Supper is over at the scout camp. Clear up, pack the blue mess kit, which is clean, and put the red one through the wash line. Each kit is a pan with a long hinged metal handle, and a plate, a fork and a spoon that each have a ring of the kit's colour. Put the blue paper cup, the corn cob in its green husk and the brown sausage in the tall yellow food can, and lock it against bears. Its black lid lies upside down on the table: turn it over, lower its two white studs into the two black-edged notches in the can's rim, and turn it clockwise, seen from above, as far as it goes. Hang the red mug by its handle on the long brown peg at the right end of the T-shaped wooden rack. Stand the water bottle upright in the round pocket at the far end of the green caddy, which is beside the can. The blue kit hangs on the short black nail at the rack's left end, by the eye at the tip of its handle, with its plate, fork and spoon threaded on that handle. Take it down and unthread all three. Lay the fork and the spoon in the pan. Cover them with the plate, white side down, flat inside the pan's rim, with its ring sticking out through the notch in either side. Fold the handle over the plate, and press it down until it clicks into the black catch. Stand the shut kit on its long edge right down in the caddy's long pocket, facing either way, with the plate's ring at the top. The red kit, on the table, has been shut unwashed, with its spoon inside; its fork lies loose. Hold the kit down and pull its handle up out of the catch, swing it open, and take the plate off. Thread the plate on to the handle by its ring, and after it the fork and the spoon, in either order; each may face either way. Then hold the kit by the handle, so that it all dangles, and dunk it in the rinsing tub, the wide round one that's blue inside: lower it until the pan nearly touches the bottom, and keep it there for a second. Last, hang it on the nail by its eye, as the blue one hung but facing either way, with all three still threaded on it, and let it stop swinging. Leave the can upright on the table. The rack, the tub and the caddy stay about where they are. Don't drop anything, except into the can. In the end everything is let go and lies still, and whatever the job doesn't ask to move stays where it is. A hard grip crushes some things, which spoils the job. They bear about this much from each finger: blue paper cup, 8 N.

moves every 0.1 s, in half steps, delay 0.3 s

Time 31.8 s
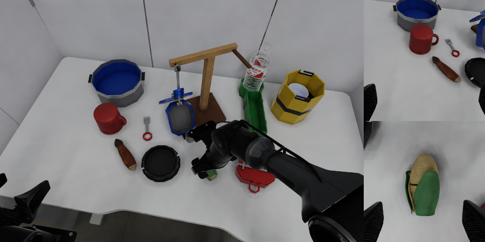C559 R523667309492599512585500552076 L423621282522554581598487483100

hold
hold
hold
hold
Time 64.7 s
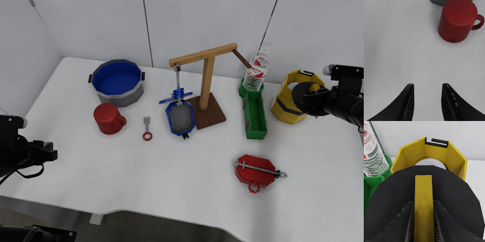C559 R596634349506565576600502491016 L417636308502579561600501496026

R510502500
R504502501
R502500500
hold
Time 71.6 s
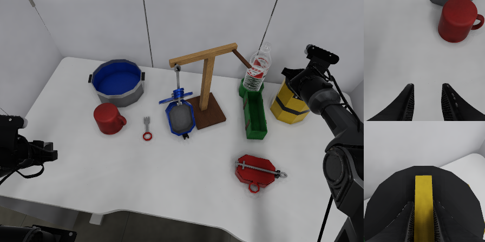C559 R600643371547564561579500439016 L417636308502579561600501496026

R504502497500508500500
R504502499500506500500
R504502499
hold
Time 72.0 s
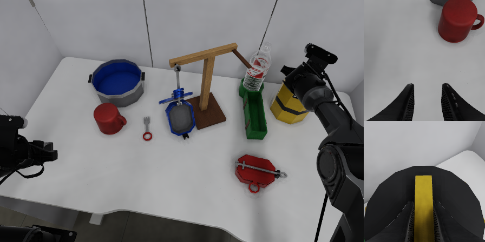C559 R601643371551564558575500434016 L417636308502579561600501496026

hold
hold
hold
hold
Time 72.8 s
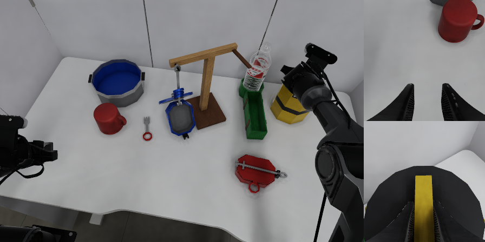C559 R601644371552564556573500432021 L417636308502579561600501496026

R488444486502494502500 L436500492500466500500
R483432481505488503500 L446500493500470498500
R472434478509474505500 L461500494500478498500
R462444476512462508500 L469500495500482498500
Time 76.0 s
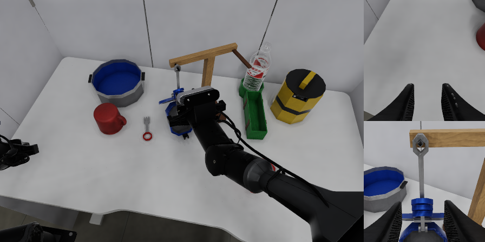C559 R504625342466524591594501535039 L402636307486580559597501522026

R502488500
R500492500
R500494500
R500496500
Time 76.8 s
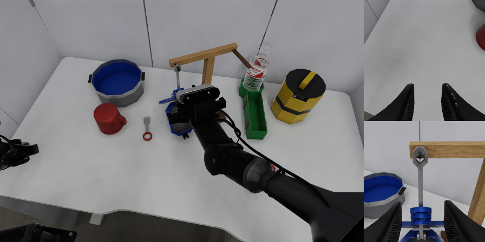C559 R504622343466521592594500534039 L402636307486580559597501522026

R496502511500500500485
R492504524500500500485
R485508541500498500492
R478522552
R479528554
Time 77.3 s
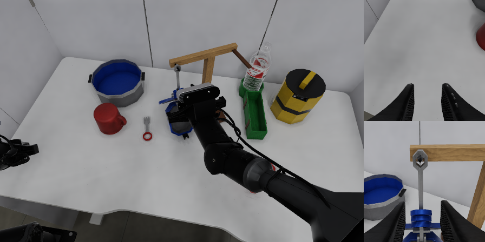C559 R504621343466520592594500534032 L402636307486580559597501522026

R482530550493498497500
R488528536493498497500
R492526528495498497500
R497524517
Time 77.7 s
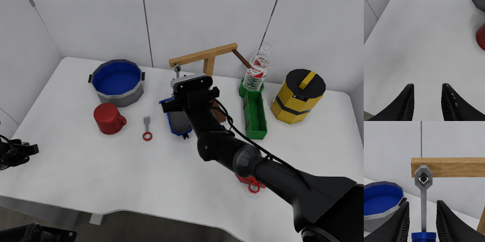C559 R500621351466518592594500535025 L402636307486580559597501522026

R499522508
R501520504
R503518504
R503518504496500499475
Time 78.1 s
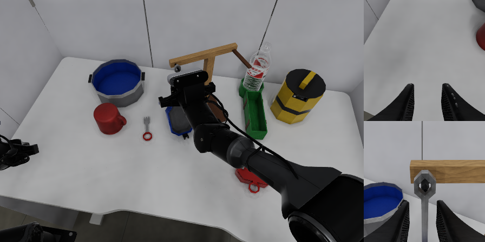C559 R498622355465518592593500536025 L402636307486580559597501522026

R503518504496500499475
R503516504496500499489
R500514502496500499495
R500514502496500499495
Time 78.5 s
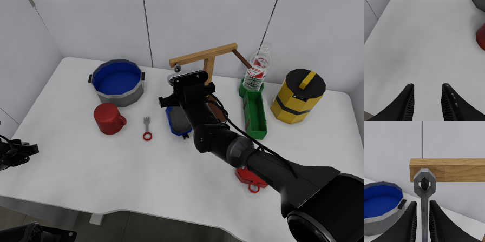C559 R498622355465518592593500535008 L402636307486580559597501522026

R502512500496500499495
R502508500
R502504500
R502500500
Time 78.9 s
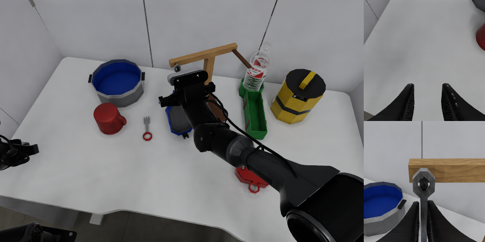C559 R498622356465518592593500536006 L402636307486580559597501522026

R502496498
R502496498
hold
R502498498
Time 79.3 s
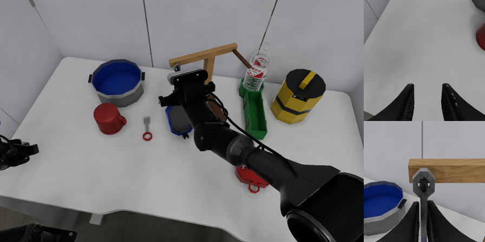C559 R498623356465519592593500536006 L402636307486580559597501522026

R502498498
R502498498
R502498498
hold
hold
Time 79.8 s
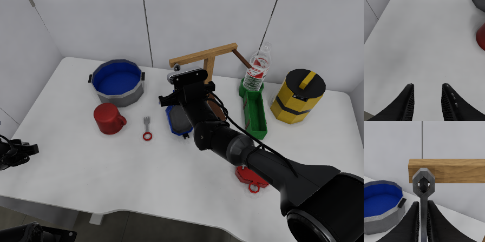C559 R498623356465520592593500536006 L402636307486580559597501522026

hold
hold
hold
R502494498
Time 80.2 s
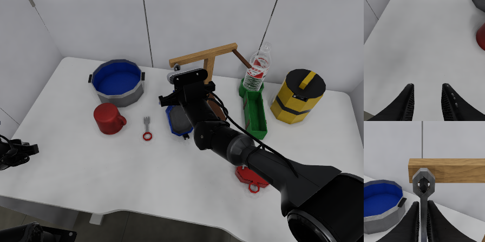C559 R498623356465520591593500536006 L402636307486580559597501522026

R500492498
R500488500
R500486500
R500486500
R500486502
R500486502
R498486502
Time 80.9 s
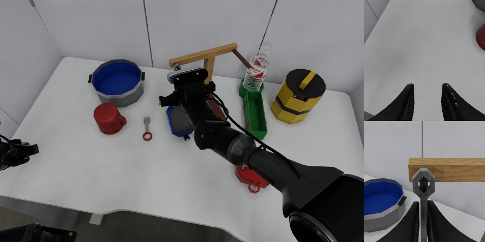C559 R498623355465522591593500536006 L402636307486580559597501522026

R500486502
R500488502
R498488502
R500488502
R500490502
R500490502
R500490502
R500490502
R500490502
R500492502
R500492502
R500492502
R500494500
R500496500
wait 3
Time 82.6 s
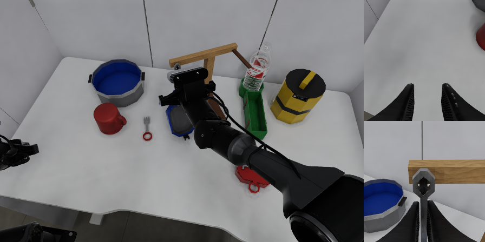C559 R498622355465521591593500536006 L402636307486580559597501522026

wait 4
R499500494
R498500486
R503500479
R508502472
R511502466
R512500464
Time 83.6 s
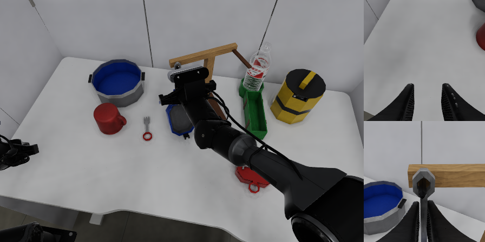C559 R499621355465520592593500535006 L402636307486580559597501522026

R516498453
R518500440
R501506445495494495495
R484510454494490491495
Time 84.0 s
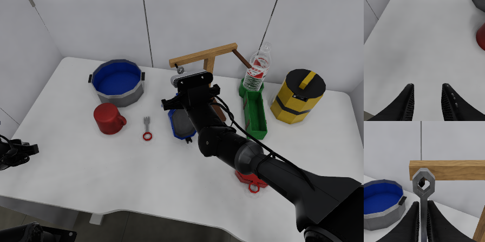C559 R501619350466520592594500535006 L402636307486580559597501522026

R447518464491476481495
R419530465486466474495
R394542461481456469495
R382546459480452465495
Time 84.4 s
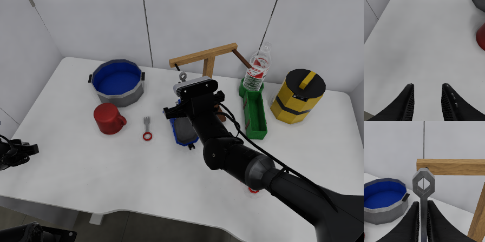C559 R501617343463520591593498538006 L402636307486580559597501522026

R381558455478450463495
R384564450476448464495
R391564445474448466495
R397564440474448468495
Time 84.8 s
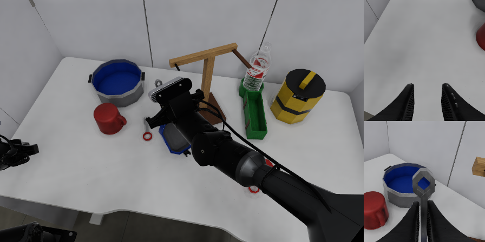C559 R486620338449533579581490557006 L402636307486580559597501522026

R402562433476448467495
R405560429478446467495
R410558422478446467495
R415556415479444469495
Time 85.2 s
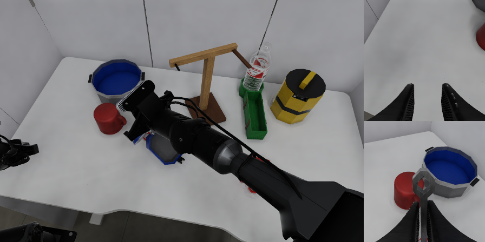C559 R469626330436550559561486578006 L402636307486580559597501522026

R420556408477442469495
R423556403477442471495
R431554404479444473495
R438554405480448475495
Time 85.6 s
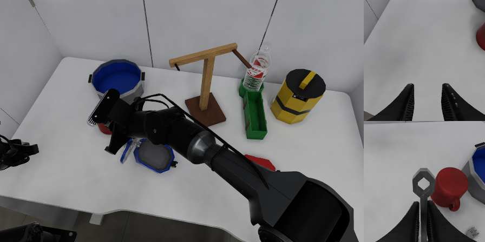C559 R454632320431564535535487593006 L402636307486580559597501522026

R450550417481454481495
R461546425483462483495
R491544447486472486495
R516540461488480486495
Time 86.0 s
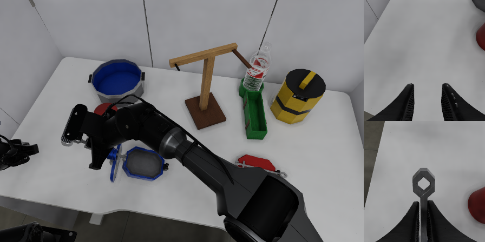C559 R442637308433573510507493600006 L402636307486580559597501522026

R542538475490488488495
R562540484491492485495
R576538491491496485495
R576532495494496487495
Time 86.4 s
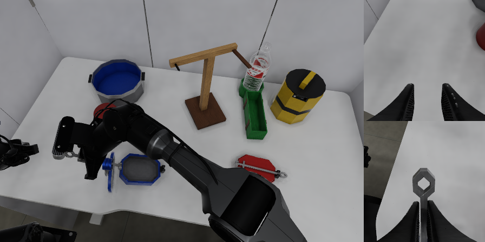C559 R439641302436577498493496600006 L402636307486580559597501522026

R574532496495498485495
R574536494495498483495
R570548492496498476495
R566558493497496472495
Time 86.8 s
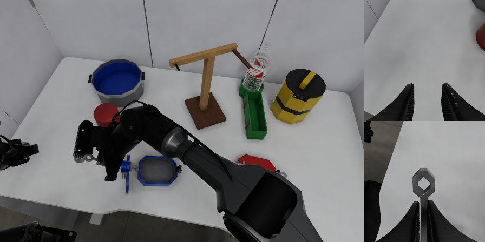C559 R451646302442581497491498600006 L402636307486580559597501522026

R560570492496496466495
R555578489496496462495
R552584485494498463495
R548592482492498463495
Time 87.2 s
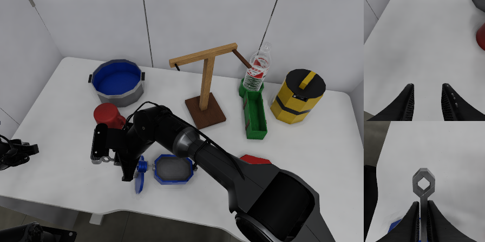C559 R460650304450586499491496600006 L402636307486580559597501522026

R541584479491498469495
R533574476490498475495
R524554476489498484495
R518540477488498488495
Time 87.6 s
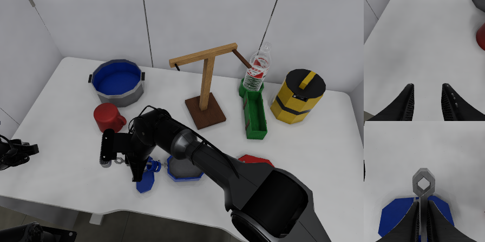C559 R466658306463593502491494599006 L402636307486580559597501522026

R514532475490498489531
R512530478490498489531
R512530478490498489522
R512530478488498492500
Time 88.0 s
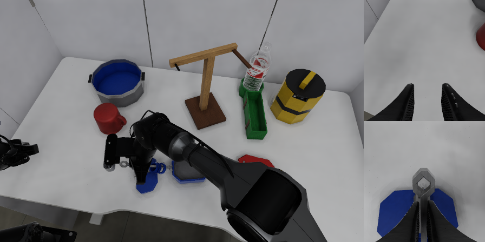C559 R468662306467594501491495599010 L402636307486580559597501522026

R512528478490498491500
R511522482493498493500
R508514487493500495500
R503506493
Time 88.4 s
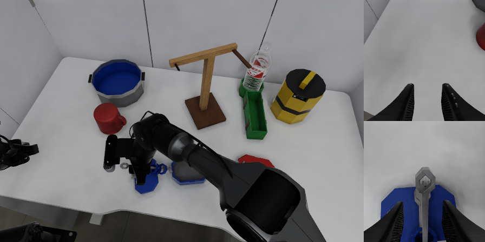C559 R469664305468595501491496600036 L402636307486580559597501522026

hold
hold
hold
hold
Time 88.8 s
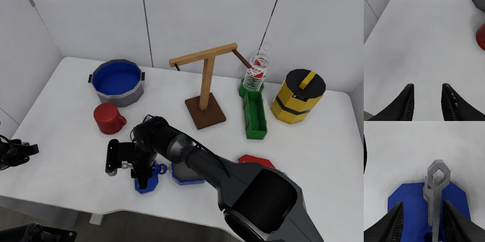C559 R470666303471596497490500599036 L402636307486580559597501522026

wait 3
R502482502 L513504504498510500520
R509466503 L525508506496518501520
R521444503502502502500 L557516511492540503511
R527424504503506504500 L582522517490556504500
R553430503505520503500 L602528517487570504500
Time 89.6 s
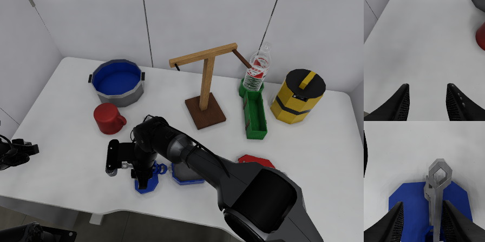C559 R470666303471596497490500600036 L402636307486580559598501522035

R577450499505532503500 L612530516486576502500
R607466494505546503500 L618528513488578504500
R621468498509556507500 L621526510490580504500
R632466498512562508500 L624526504490580504500
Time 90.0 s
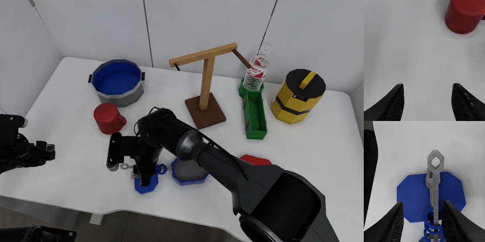C559 R475656301470595498496501600036 L416640309503584554599503490046

R635466498513564508500 L626524499493580505500
R635468496514564510500 L628526491493580505500
R635470494512562510500 L630526487495580505500
R636472491514562510500 L624530479495576505500
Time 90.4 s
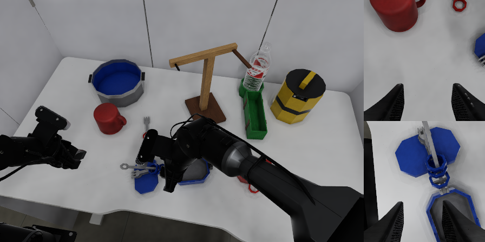C559 R495651299469595509526499596036 L435645310523589540585502447046

R636474489514564510500 L618530478497572505500
R638476487514564510500 L608536476499566504500
R637476485516566510500 L599542475499560504500
R639478481515566508500 L582542480501550504500
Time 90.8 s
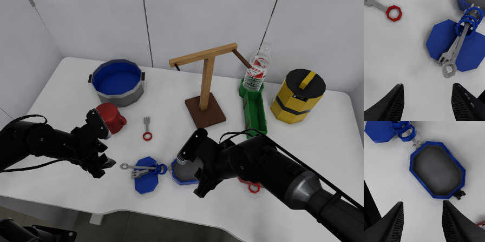C559 R517646296471592525559497581036 L455651307534592521553499415046

R638478479515568508500 L568542485501542504500
R638480475517572507500 L549534490503530504500
R637482471517572505500 L535526492502522502500
R634484465517572505500 L521514494502512500500
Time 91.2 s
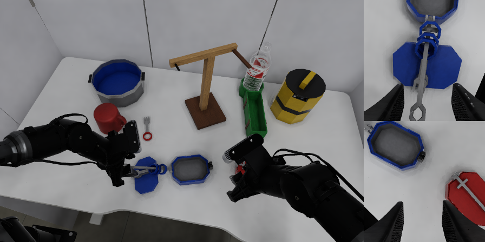C559 R540642293479589541585496553036 L470658304536593507523498403046

R630484462515572504500 L512506498502508500500
R613488463512564502500 L508502499
R600490465510558500500 L506500499
R580492470508548501500 L504500497
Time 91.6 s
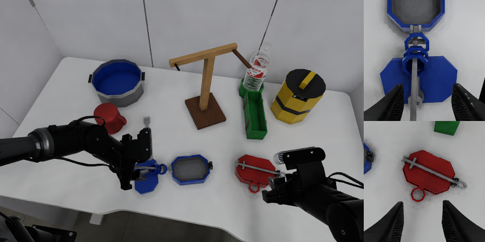C559 R561638288495584555599498513036 L475662302535594503512499401046

R569494474506540499500 L504500497
R552496481504530499500
R538498486504520497500
R523500490502512498500
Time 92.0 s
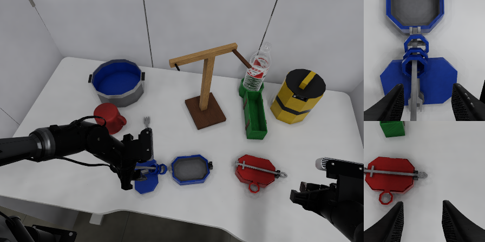C559 R577635283511580559598500481036 L475662302535594503511499401046

R513502494
R508502497
R506502497
R506502497
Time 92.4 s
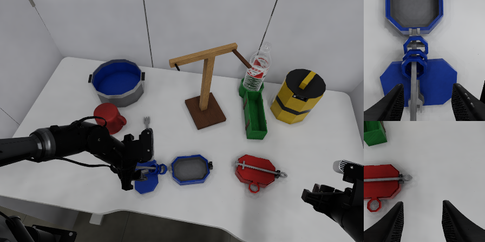C559 R582635281518579559595501470036 L476662302536593503510500401046

R506502497
R504500497
hold
hold
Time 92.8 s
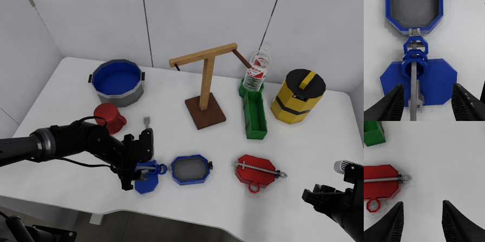C559 R582635281518579559595501469036 L476662302536593503510500401046

hold
hold
L504512512
L508524521502500498500
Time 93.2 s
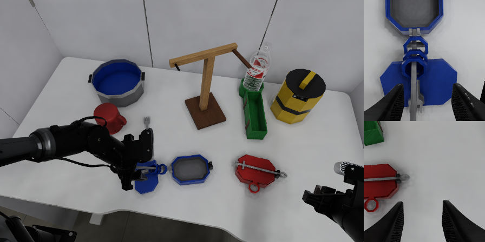C559 R583635281519579559595500469036 L476662302536593503510500401046

L515538528
L519544531503500495500
L518540523
L517530515
L510514511
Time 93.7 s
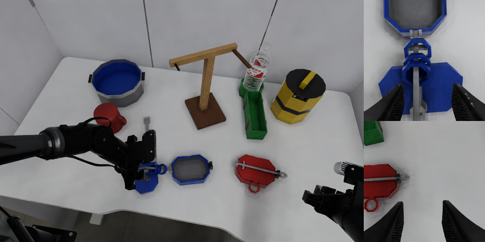C559 R583635281519579559595500469036 L477667304536593502509499400046

L505506507
L503500504
hold
L500498502502500498495
